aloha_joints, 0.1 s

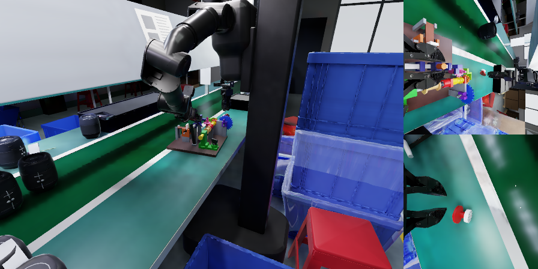R joints 7 -97 49 -115 -127 17 -26, 155 -430 107, -2 6 -100, -38 -92 -5, 28. L joints -11 69 -73 -118 18 -7 -14, 167 45 166, 9 -86 -50, -99 -10 -1, 20. Camera -341 1039 533, 40 -83 -38, -90 -43 0
[-0.185, 1.199, -1.269, -2.066, 0.309, -0.115, -0.240, 0.19, 0.129, -1.701, 0.858, -2.006, -2.215, 0.301, -0.447, 0.26]

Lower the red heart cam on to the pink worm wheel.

[-0.185, 1.199, -1.269, -2.066, 0.309, -0.115, -0.240, 0.00, 0.097, -1.603, 0.783, -1.789, -2.299, 0.488, -0.495, 0.27]
